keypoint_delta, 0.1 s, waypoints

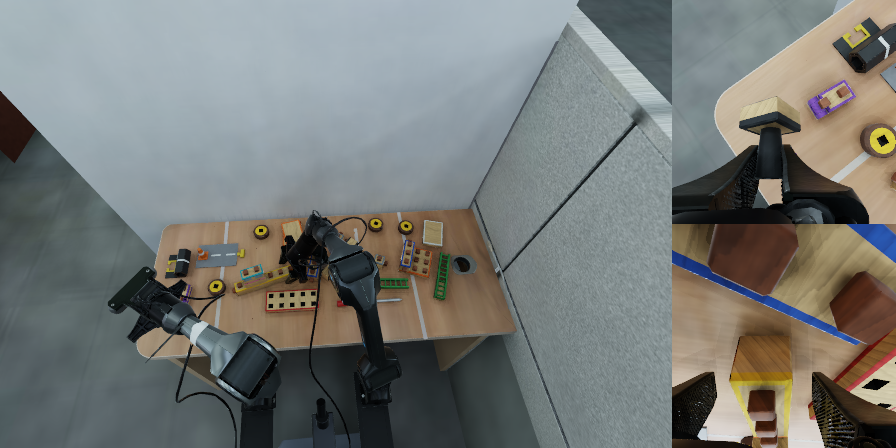R -150 1002 496, -47 86 -19, 35 -1 -94, 68. L -436 862 309, -34 92 20, 52 0 86, 17. Camera 1026, 0 83 56, 100 0 0

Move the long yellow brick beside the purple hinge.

R499503497502500498499501506 L500500500491501484508501513
